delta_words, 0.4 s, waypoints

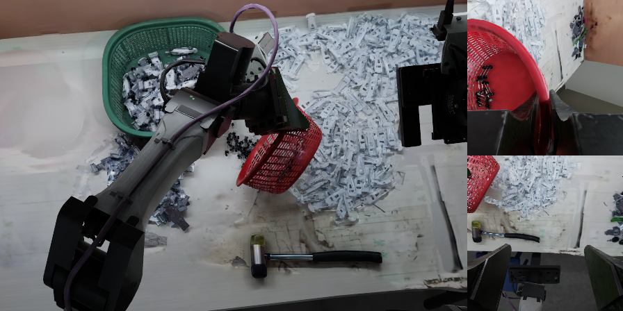R 280 644 315, -5 87 49, 99 -1 12, 87. L 112 782 390, 77 56 30, 61 -78 -13, 10. Camera 963, 0 92 39, 100 0 0

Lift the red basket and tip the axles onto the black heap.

R right 0 L left 13 up 11 away 13 tipnear 3 cw 1 tipright 10 close 10
